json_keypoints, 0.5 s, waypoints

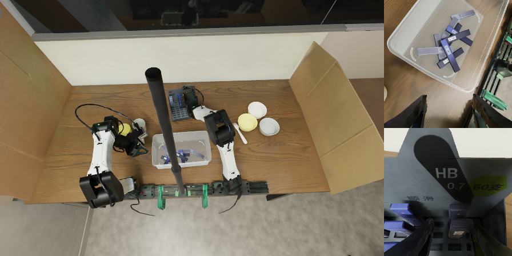R 560 -39 89, 83 14 -54, 18 -98 1, 39. L 180 184 179, 5 -61 -79, -81 -50 32, 50. Camera -166 -43 1007, 48 -2 -88, -4 -100 0
{"right": {"points": [461.2, -56.0, 154.5, 555.2, -10.1, 89.0, 565.6, -67.7, 89.6]}, "left": {"points": [174.0, 256.8, 274.0, 152.4, 166.9, 190.0, 208.6, 201.5, 167.4]}}

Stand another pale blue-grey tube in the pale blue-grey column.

{"right": {"points": [431.7, -73.5, 199.9, 519.0, -14.4, 135.4, 536.3, -70.7, 134.2]}, "left": {"points": [238.7, 184.1, 284.9, 220.5, 104.9, 189.8, 230.0, 168.7, 161.1]}}
